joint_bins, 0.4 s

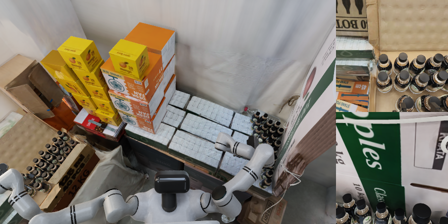R joints 57 48 -149 -108 71 117 153, 223 -529 175, -15 -81 -56, -98 18 0, 45. L joints 36 -31 53 58 83 85 -194, 135 714 248, 24 34 -91, 86 -50 4, 46. Camera -141 -12 1303, 54 1 -84, -3 -100 -2

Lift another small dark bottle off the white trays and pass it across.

143 121 114 128 141 120 130 0 132 131 123 127 126 131 128 182
